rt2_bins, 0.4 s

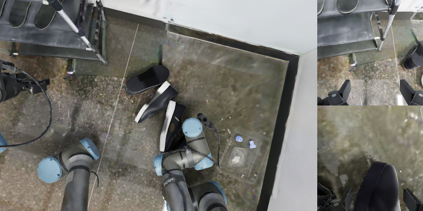R 328 -314 74, -9 -27 -96, -50 -82 28, 87. L 374 359 422, 47 -2 -88, 1 -100 3, 88. Camera 336 -112 1079, 9 3 -100, 27 -96 0

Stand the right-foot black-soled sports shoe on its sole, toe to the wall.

0 128 127 125 128 128 128 0 128 128 128 128 128 128 0
